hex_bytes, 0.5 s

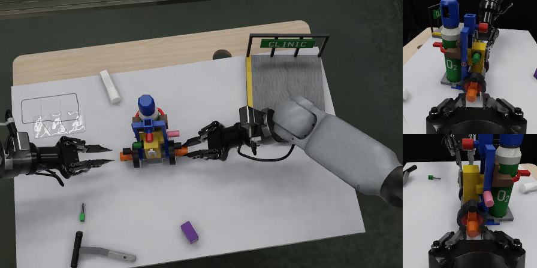R -44 1239 417, -83 55 -7, -8 0 100, 21. L -213 1200 394, 81 54 22, 28 -3 -96, 24. Camera 1270, 0 94 35, 100 0 0

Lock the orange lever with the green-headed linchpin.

800800800800800800FFF6F698B6B6AD864F500B8B
